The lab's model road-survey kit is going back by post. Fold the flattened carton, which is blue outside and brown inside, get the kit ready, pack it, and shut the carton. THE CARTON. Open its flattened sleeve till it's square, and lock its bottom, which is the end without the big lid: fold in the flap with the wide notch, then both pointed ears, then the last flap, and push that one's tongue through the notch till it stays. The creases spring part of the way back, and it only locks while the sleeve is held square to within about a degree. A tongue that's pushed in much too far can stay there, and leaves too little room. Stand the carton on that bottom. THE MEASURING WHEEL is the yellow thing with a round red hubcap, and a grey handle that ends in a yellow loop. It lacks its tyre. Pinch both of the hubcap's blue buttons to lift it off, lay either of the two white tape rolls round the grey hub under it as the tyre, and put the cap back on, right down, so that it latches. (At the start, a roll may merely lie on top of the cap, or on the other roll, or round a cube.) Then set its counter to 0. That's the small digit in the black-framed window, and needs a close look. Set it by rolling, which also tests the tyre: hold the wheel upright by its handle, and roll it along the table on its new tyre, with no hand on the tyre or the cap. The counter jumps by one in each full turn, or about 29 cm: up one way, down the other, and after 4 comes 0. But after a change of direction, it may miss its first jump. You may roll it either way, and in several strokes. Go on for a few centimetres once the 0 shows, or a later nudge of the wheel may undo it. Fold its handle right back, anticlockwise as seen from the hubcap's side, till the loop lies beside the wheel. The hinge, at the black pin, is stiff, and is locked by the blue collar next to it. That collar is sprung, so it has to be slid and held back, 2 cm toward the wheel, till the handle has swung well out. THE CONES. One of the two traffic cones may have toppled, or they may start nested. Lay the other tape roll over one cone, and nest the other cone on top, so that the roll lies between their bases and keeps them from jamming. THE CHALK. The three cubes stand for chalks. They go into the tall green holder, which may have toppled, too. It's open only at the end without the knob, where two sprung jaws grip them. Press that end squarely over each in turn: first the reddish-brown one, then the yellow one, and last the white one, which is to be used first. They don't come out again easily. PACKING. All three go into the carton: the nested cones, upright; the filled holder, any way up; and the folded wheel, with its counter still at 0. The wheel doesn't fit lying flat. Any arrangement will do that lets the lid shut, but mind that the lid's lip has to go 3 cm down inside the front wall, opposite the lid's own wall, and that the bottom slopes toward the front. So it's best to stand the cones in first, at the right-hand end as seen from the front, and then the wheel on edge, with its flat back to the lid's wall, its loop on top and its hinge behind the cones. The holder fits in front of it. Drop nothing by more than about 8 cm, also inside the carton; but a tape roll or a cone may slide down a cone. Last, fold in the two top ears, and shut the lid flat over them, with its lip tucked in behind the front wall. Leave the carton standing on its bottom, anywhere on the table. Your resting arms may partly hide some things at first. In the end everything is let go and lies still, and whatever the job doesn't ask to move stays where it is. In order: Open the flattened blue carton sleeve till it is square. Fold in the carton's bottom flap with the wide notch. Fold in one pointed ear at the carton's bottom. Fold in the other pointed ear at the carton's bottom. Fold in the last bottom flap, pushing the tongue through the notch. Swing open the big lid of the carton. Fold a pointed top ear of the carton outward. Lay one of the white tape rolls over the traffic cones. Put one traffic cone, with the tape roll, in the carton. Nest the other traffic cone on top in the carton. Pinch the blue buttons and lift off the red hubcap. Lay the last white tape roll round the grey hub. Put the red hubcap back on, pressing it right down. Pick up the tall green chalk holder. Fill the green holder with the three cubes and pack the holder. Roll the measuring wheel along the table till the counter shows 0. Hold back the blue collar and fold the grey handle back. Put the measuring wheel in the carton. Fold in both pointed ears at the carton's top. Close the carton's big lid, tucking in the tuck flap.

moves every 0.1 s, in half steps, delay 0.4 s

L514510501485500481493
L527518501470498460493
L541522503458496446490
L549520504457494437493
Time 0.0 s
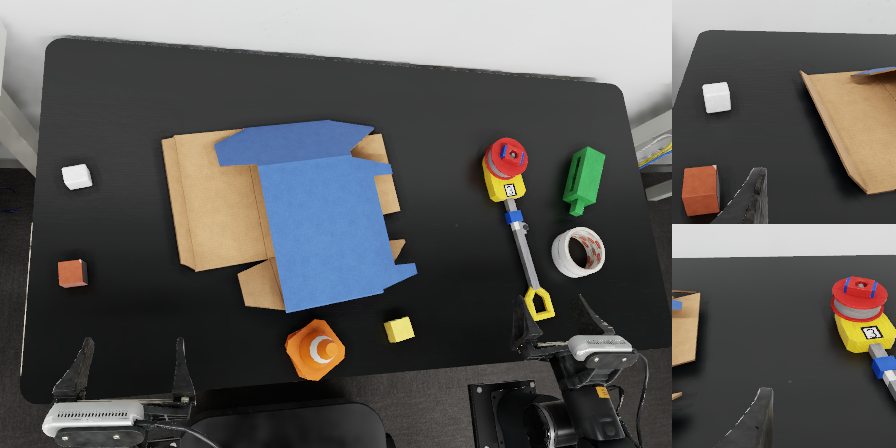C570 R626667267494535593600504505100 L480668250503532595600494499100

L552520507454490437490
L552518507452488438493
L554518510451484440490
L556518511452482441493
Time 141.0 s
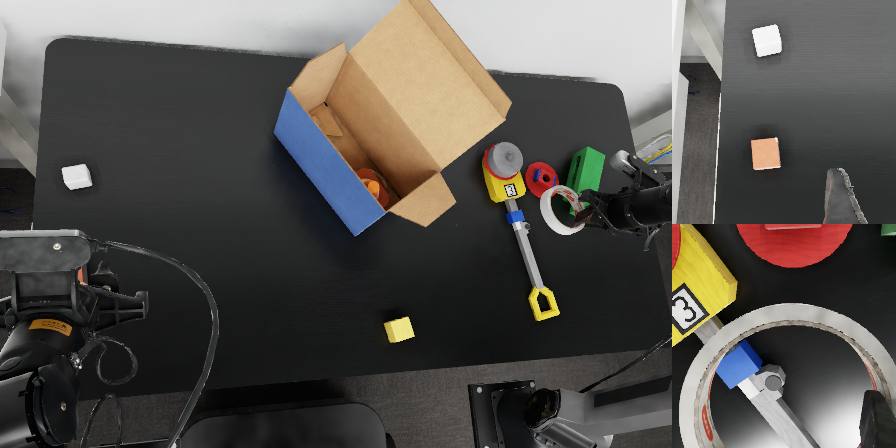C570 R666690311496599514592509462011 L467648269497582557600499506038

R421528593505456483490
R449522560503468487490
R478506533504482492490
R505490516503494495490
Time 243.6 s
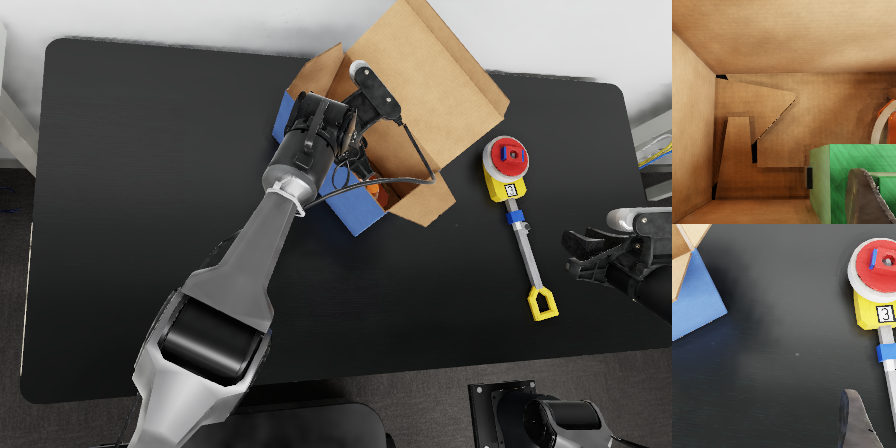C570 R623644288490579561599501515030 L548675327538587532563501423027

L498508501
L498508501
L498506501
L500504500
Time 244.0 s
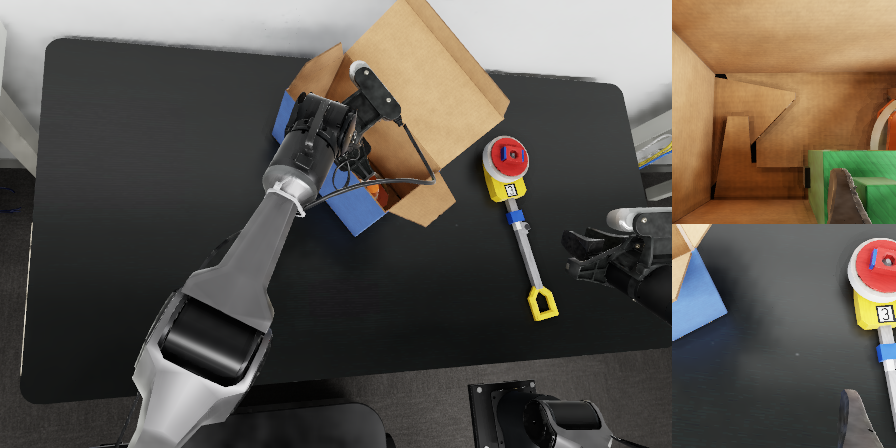C570 R623644288490579561599501515030 L548675327538587532563501423035

hold
hold
hold
hold
R535512523505508491500 L497476497
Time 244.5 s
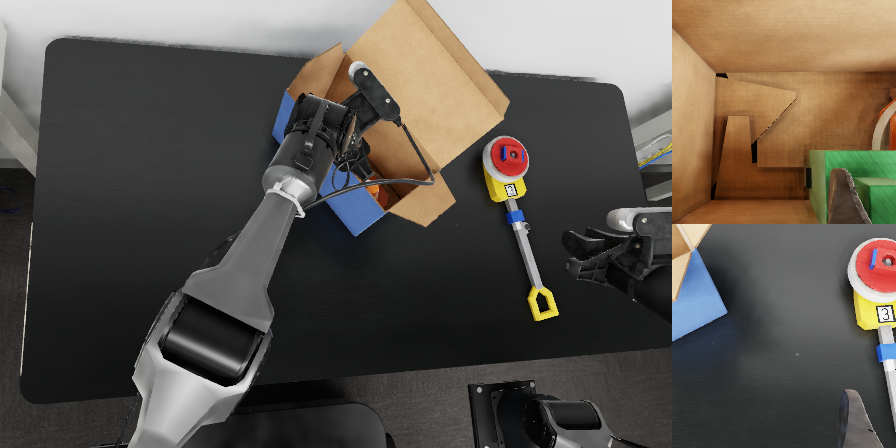C570 R623644288490579561599501515030 L548675327537587532564501423035

R571524548509518482500 L495448494
R600538563511522473500 L491422492
R613546565510522468500 L490406490
R615552556509518467505 L458408490502494499500
R616556550507516468505 L426418488502486499500
R613564540505510468505 L393430486499476498500
R609572532502506467500 L374440485499470498500
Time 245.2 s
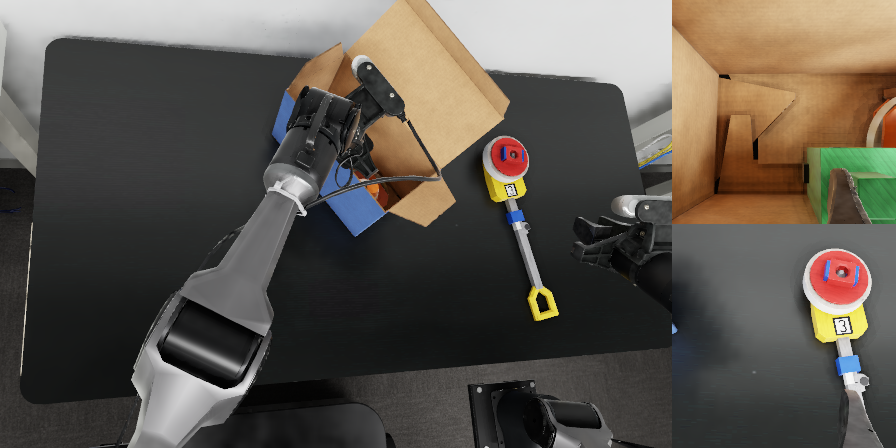C570 R634648295503577564599491507030 L548669327537587532564501423035

R603582522502498470500 L368448474499468498500
R596588517501494473500 L370452467500468500500
R577600512508482481506 L375454460502468499500
R560608510513474487506 L376454456504468499500
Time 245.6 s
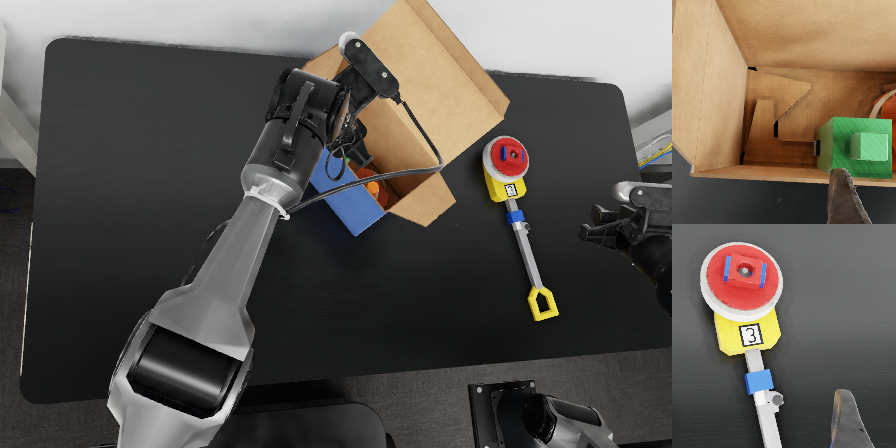C570 R652658303522574564596473498036 L538656325536586536569501428035

R510612500520462509505 L379458449506468498500
R471612487527456527500 L379464444506466498500
R435600468525462544500 L384470434506466498500
R417588452520468553500 L386476428504464499500
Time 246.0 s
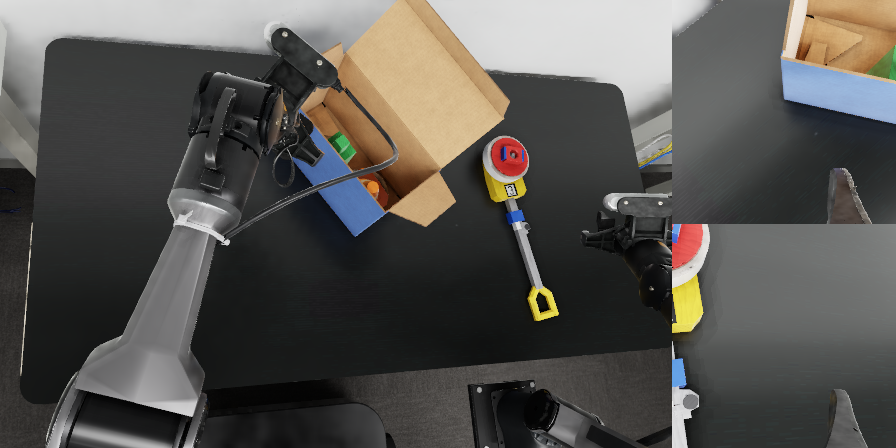C570 R668674305530570565592460501040 L518649319529587540581500441035

R405570438514478558500 L393482420504464499500
R398560429511482561500 L396486414504464499500
R425534450509488542500 L404494408506464498500
R456510474506494523500 L410500403506464498500
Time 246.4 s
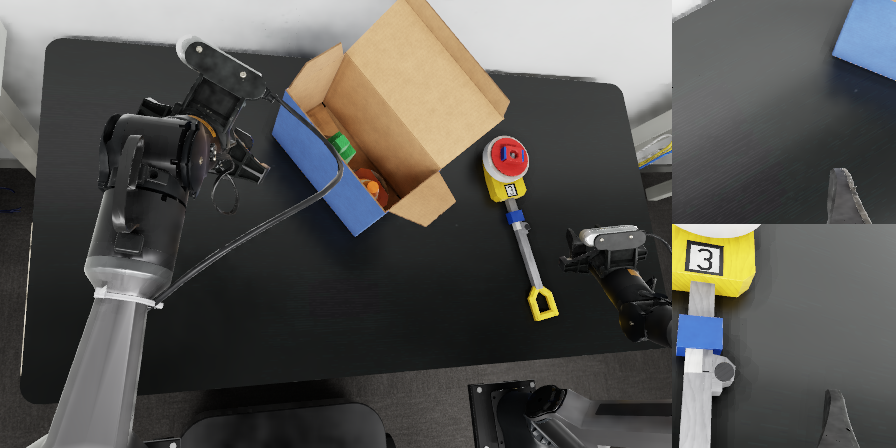C570 R664695301502563577595475518044 L497644307521585548591501459035

R481496492504498507500 L416510398506462498500
R491496495 L422518396506462498500
R492496496 L431526391504460499500
R492496496 L438532390504460499500
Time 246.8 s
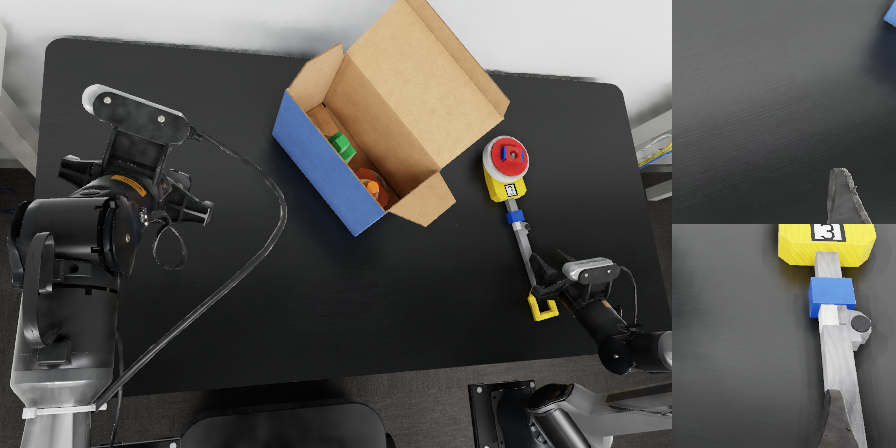C570 R653703293481558579597499524044 L481643292511584552598500478035

R492496496 L459522428504472499500
R492496496 L478510467503486500500
R492496496 L489498493503496500500
R492496496 L494494499
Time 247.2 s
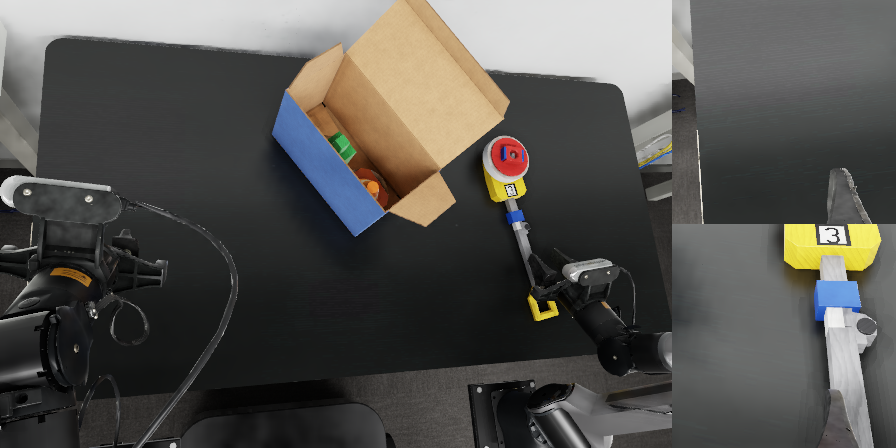C570 R653702293481558580597499524044 L471646276502583555600500497035

R495496497 L497496500
L497496500
L497496500
L497496500
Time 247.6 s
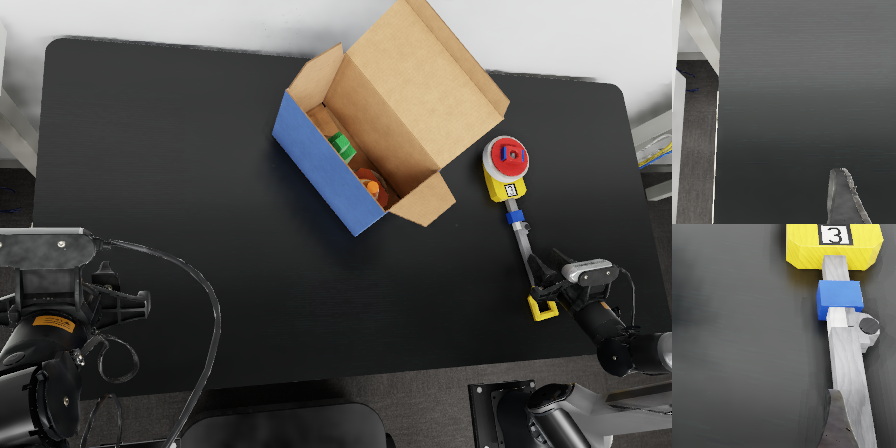C570 R652702293480557579597500524044 L467649269497583556600500506035

L498496501
L500496500
hold
hold
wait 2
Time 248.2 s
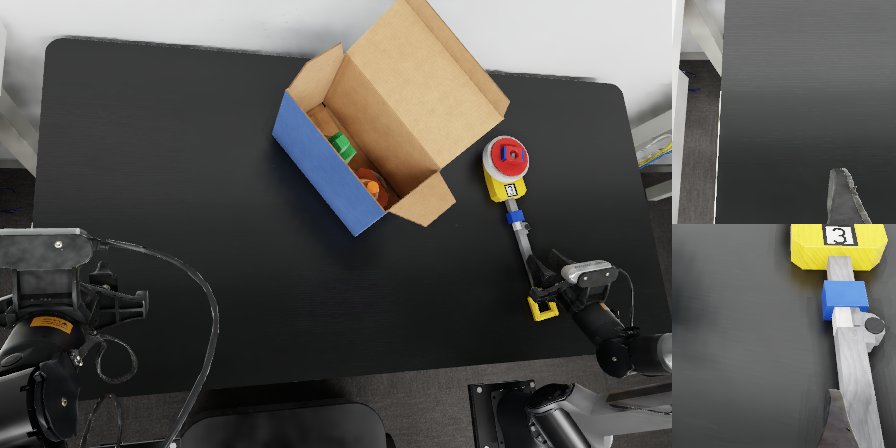C570 R652702292480557580597500524044 L467648269497583556600500506035

hold
R494510518
R490518532
R488524539
R497520528
R503518526502502499500
R503518526
R500518526
R501516523
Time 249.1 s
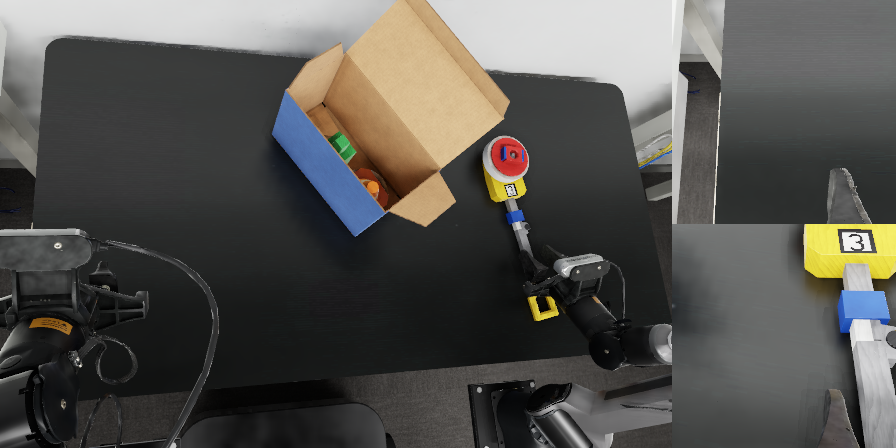C570 R649704295479557579597501525044 L467648269497583556600499506035

R502514522
R502514522
R502514522
R502514519
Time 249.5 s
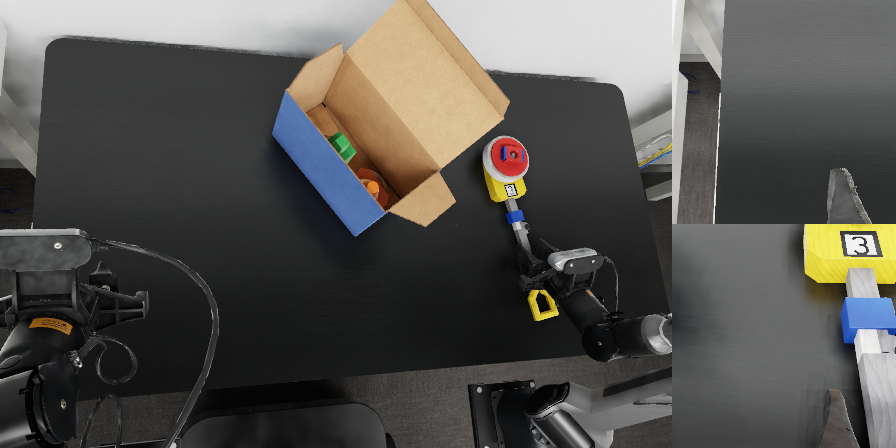C570 R648706298479557580597502525044 L467648269497583556600499506035

R503510513
R505508509
R505508506
R505506506
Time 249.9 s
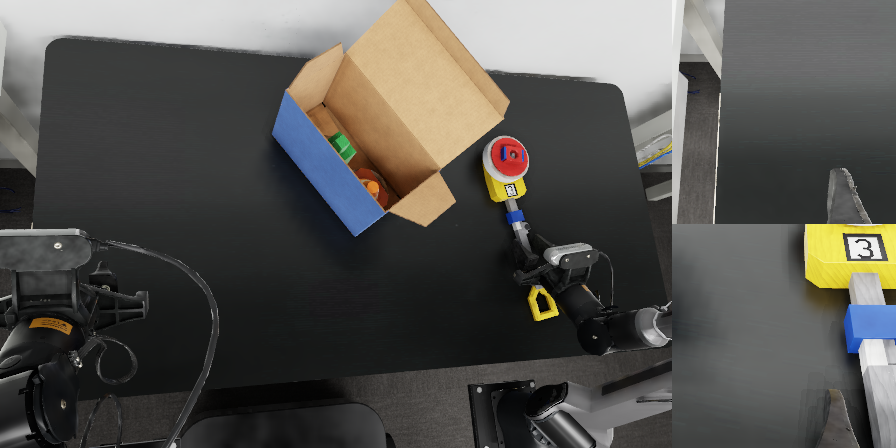C570 R647707301479557580597502525044 L467648269497583556600499506035

R505506506
R505506506
R505506506
R505506506
R505506506
R504504505
hold
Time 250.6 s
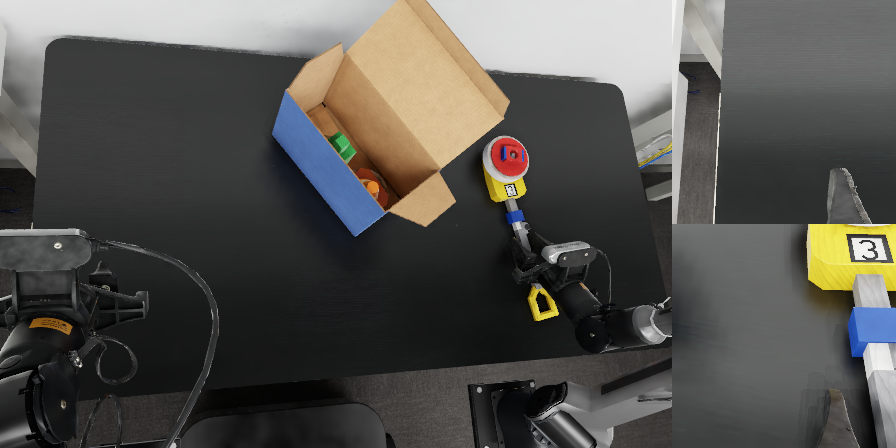C570 R647708301479557580597501525044 L467648269497583556600499506035

hold
hold
R500502500500498500460
R500502500500498500460
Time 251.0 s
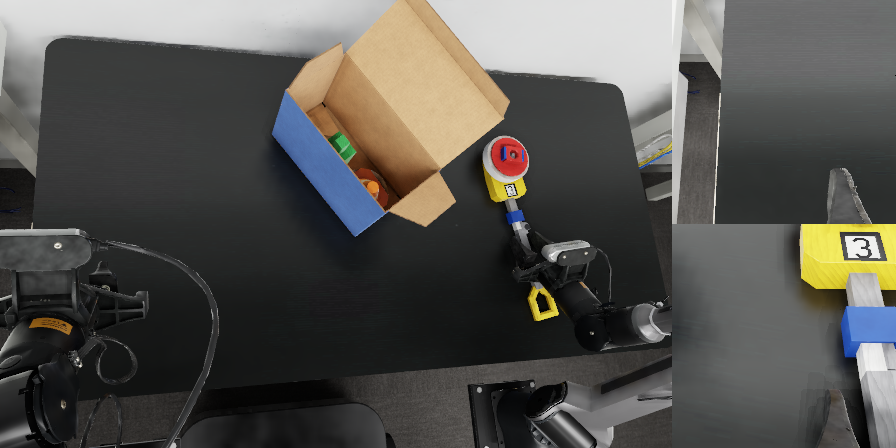C570 R648708302480557580597501524044 L467648269497583556600499506035

R499500498500498500470
R499500498500498500485
R499500498500498500485
R499500498500500500485
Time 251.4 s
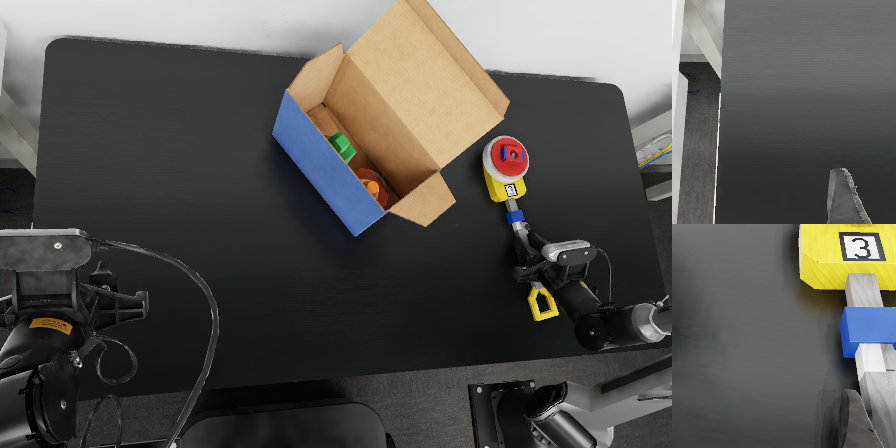C570 R648709302480557580597501524015 L467648269497583556600499506035

R502468499
R503434497500504500490
R533428493495522504490
R561434492496542508490
R587456483493560514490
R606466478493572514490
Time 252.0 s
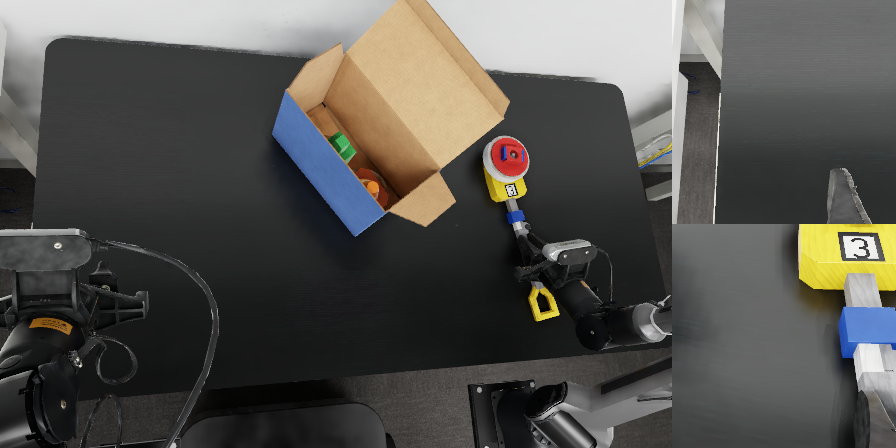C570 R649707302481558579597500524015 L467648269497583556600499506035

R614466469494578515490
R613464462496580514490
R606460452499580514490
R602456445499580514490
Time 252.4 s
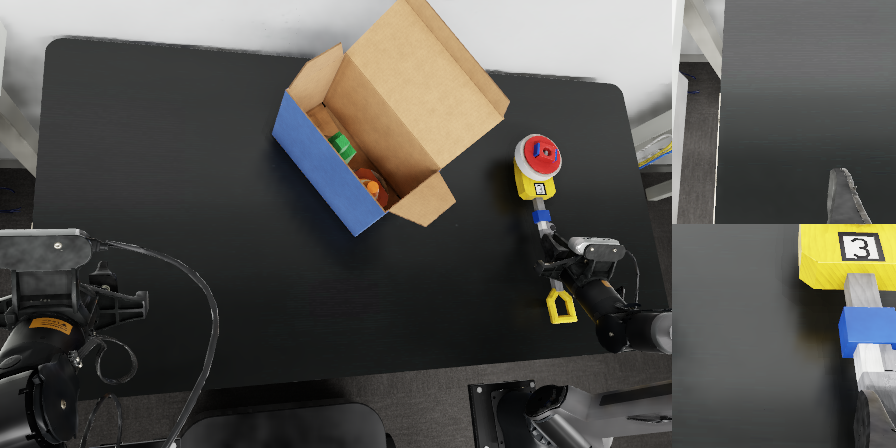C570 R658699300495562578600503503015 L467648269497583556600499506035

R594452431499578514490
R588448421496578514490
R571440403490576513490
R558434391484572515490
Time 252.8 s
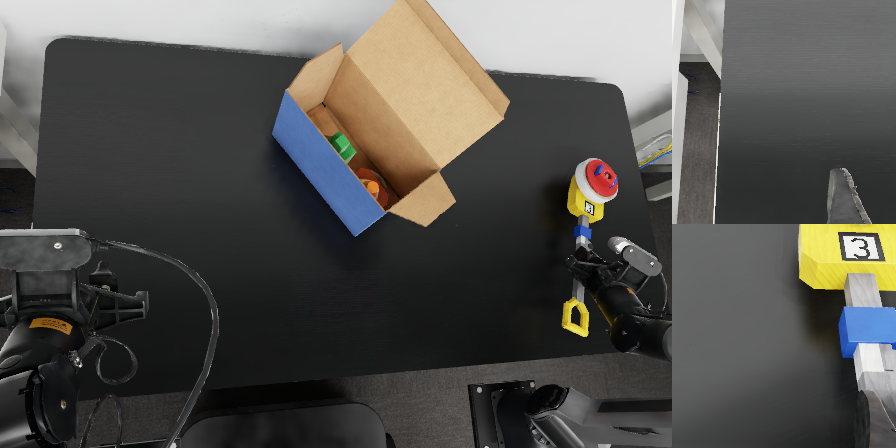C570 R674697293523568570592509461015 L467648269497583556600499506035

R532420388486566521490
R512408392490562526490
R500402428510558531490
R497400458527556530490
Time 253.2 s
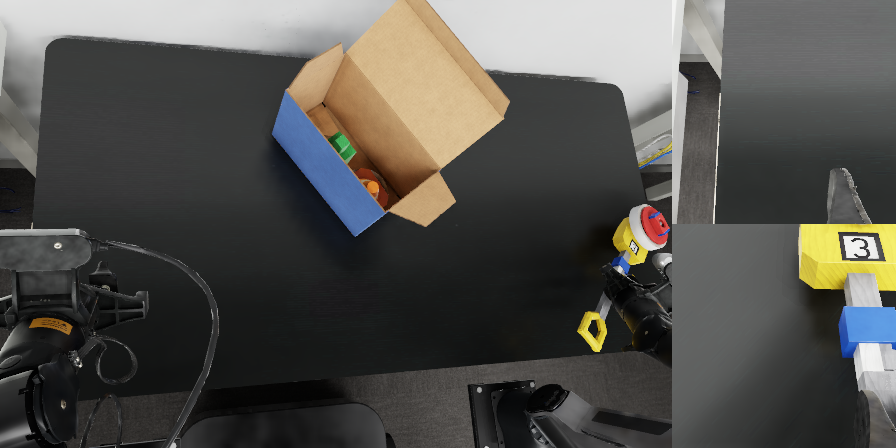C570 R686691278542576550567511426016 L467648269497583556600499506035

R506406485540556524490
R513410500549558519490
R520416509552558517490
R524418511554560515490
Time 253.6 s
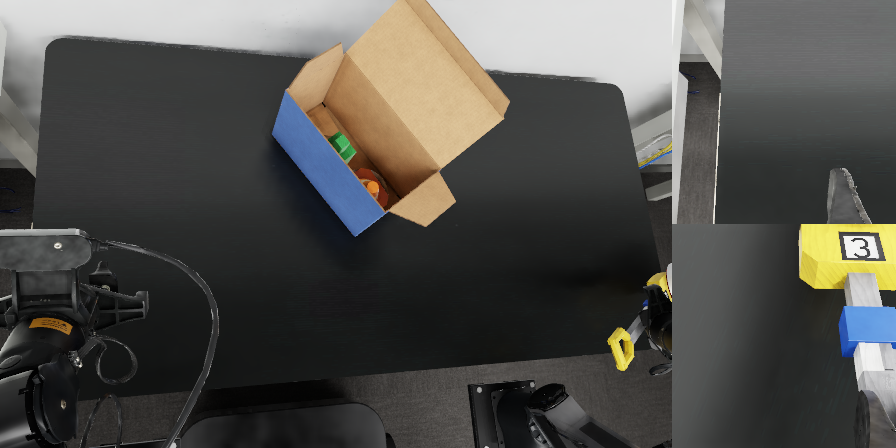C570 R688679262543585530534515407016 L467648269497583556600499506035

R529420510554558515490
R532422510554558515490
R533424509555556514490
R535424508555556514490
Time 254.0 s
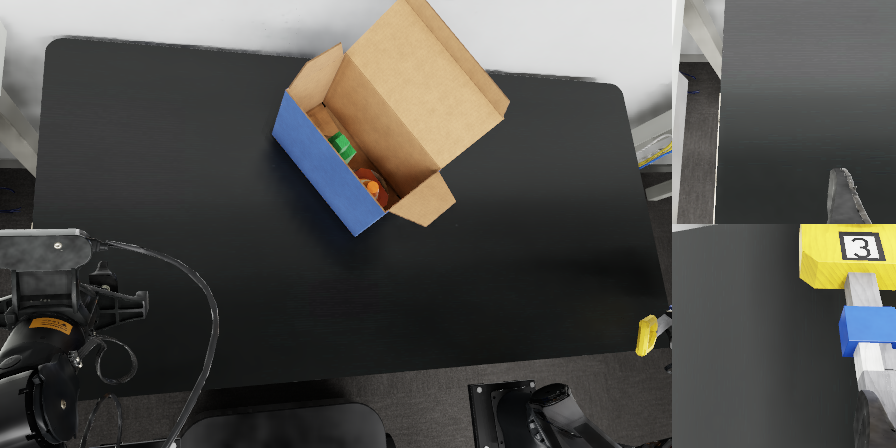C570 R689667261541583537495542410016 L467648269497583556600499506035

R535424505555556514490
R535426502554556515490
R537428498555554517490
R537430495555554517490
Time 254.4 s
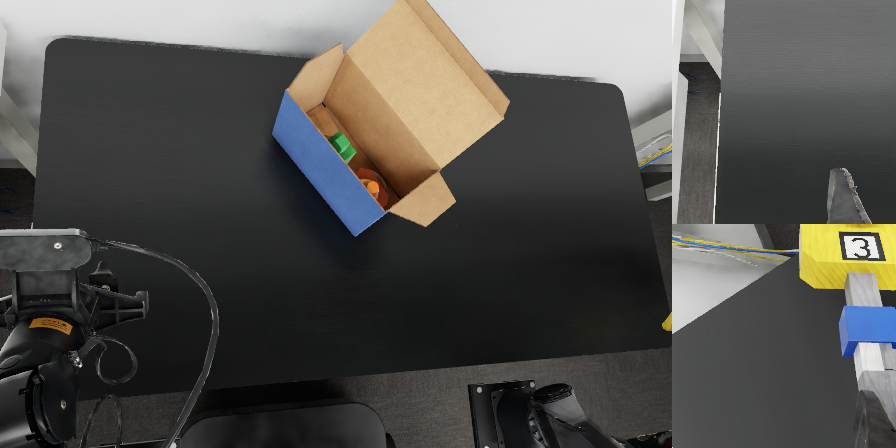C570 R693660262544578544466560428016 L467648269497583556600499506035

R539434494555552520490
R539440491553552521490
R538446487553550524490
R537452485554550525490
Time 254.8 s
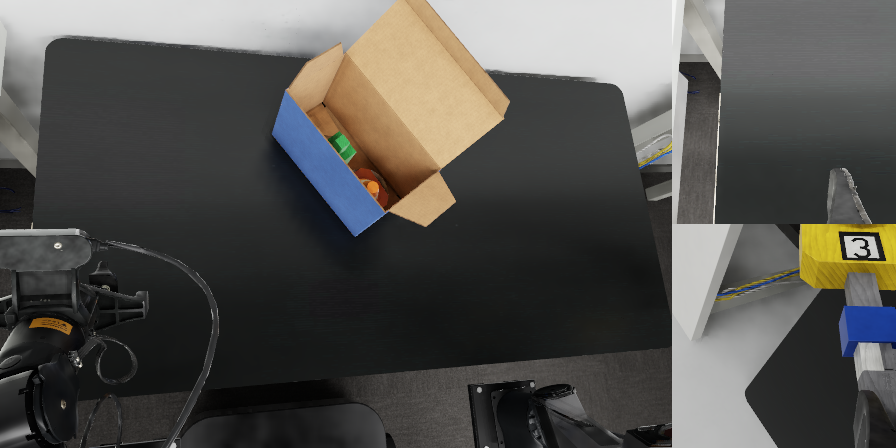C570 R698653262550570550440570461016 L467648269497583556600499506035

R537456482556550527490
R536460481554548528490
R533466478554548531490
R531470475552546532490
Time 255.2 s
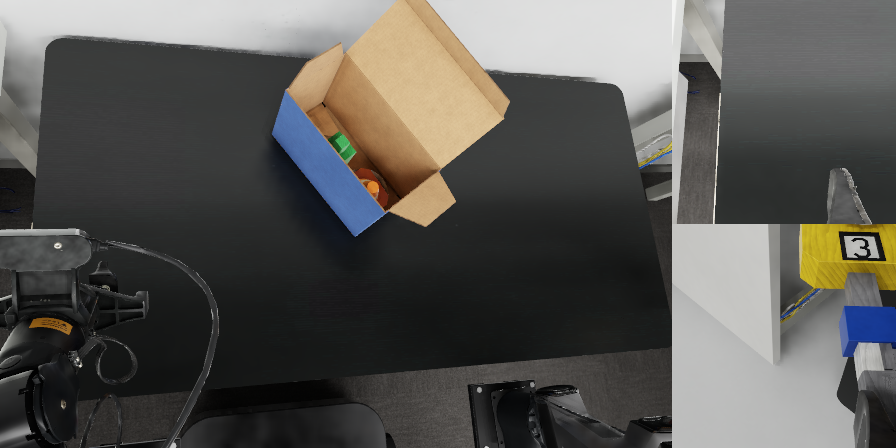C570 R704646260557563553425566501016 L467648269497583556600499506035

R527480470553544537490
R524488470552542538490
R516500469551540543490
R507510468549538548490
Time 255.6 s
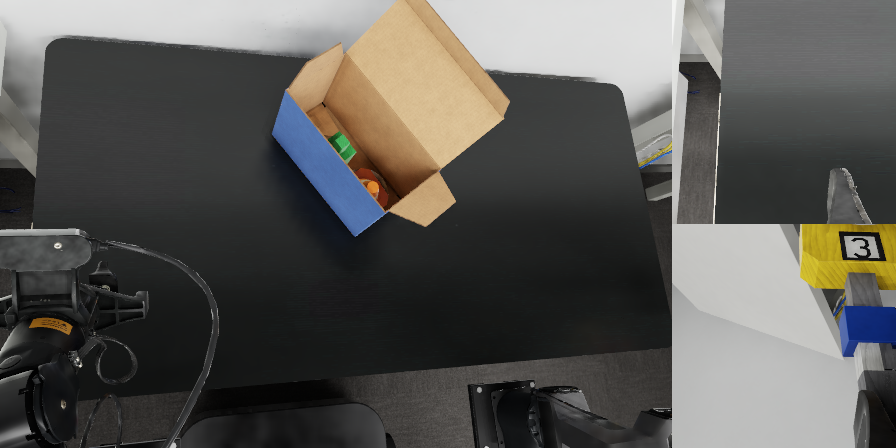C570 R709643256561559553421543544016 L467648269497583556600499506035

R493526467546532553490
R482538468544528557490
R463550471539520564490
R446558475537514568490
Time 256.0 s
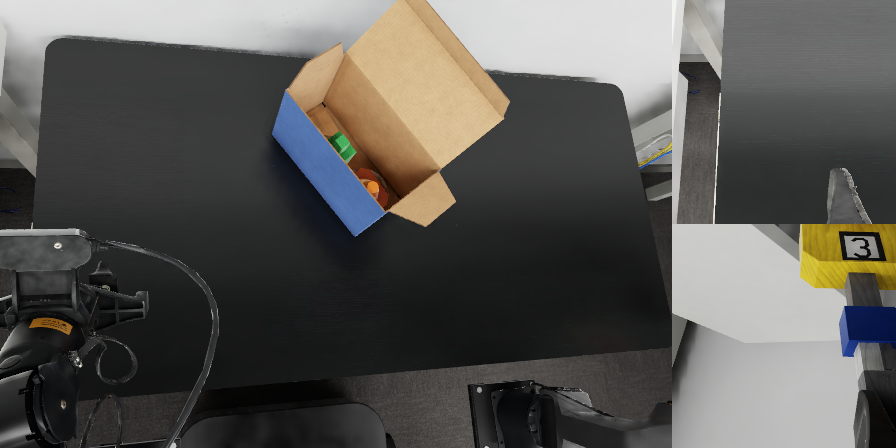C570 R713646250560560552429510570016 L467648269497583556600499506035

R424564480534506573490
R408568479532502577490
R428544491524498555490
R453518502515498531490
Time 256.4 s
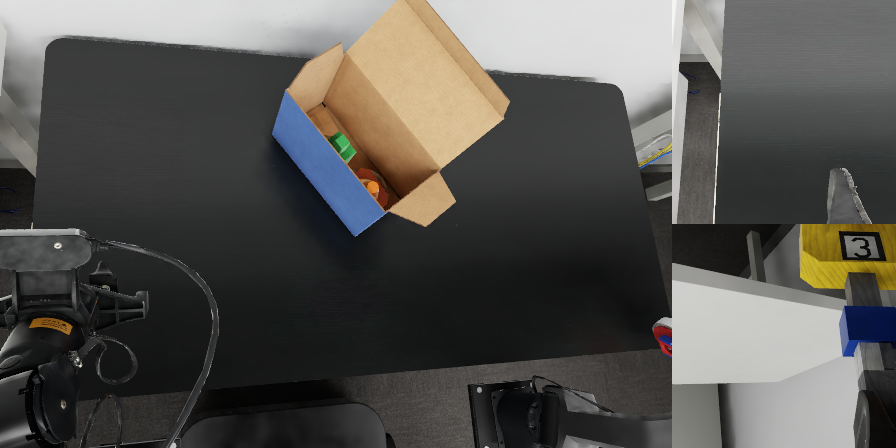C570 R710654244548567557443475578016 L467648269497583556600499506035

R475498507509498514490
R484492508508500509490
R484492508509500508490
R484492508509500508490
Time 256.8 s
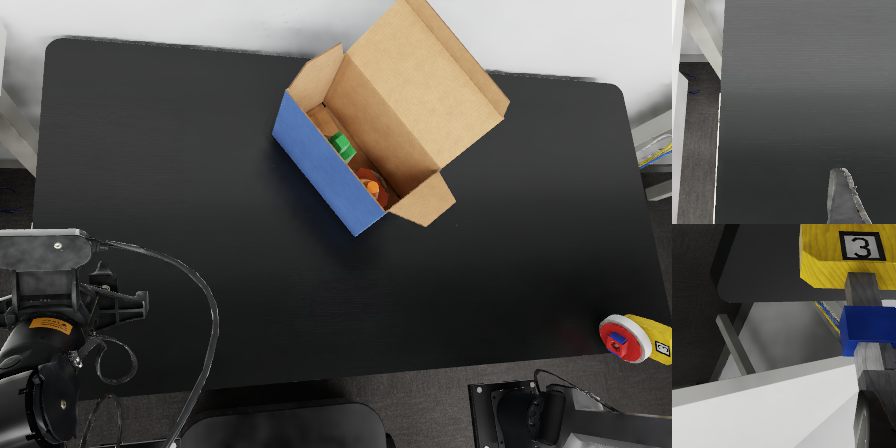C570 R700663240529572564455452575016 L467648269497583556600499506035

R485492510508498506490
R485492510508498506490
R485492510508498506490
R485492510508498506490
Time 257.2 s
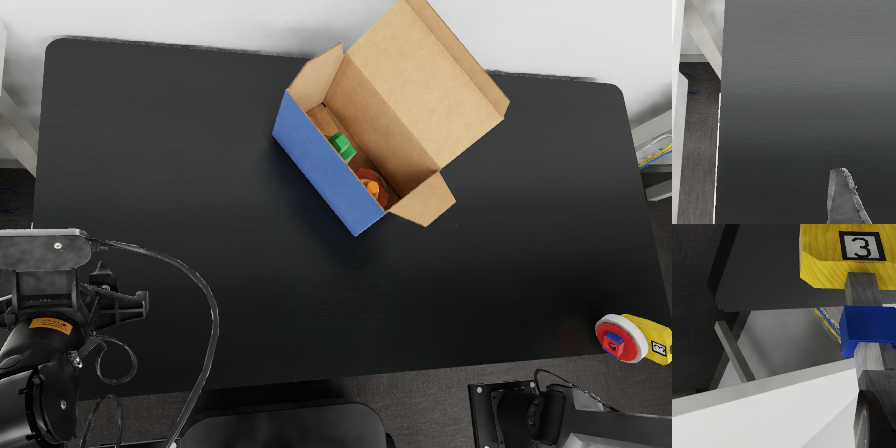C570 R700663240529572563456451575016 L467648269497583556600499506035

R483492511508498506490
R483492511508498506490
R486494509508498506490
R489494509507500505490
R491494508507500505490
R491494508505500506490
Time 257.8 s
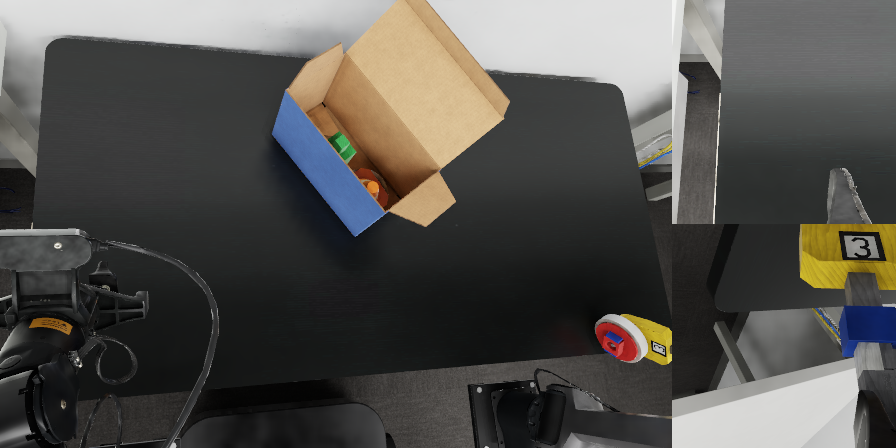C570 R700663240528572564455451575016 L467648269497583556600499506035

R491494508505500506490
R491494508507500505490
R491494508505500503490
R491494508505498503490
R491494508505498503490
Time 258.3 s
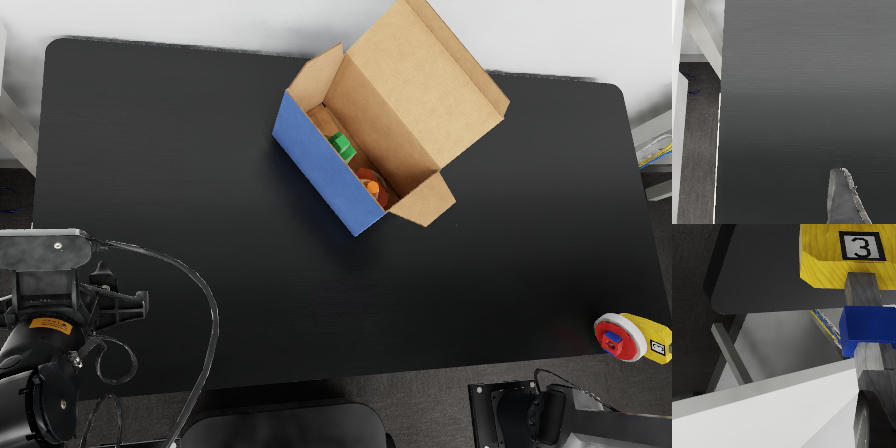C570 R699663240527571564456450574016 L467648269497583556600499506035

R491494508505498503490
R491494508505498503490
R491508508504498505490
R494524508
R497538505500500503490
R501544504
R505530503
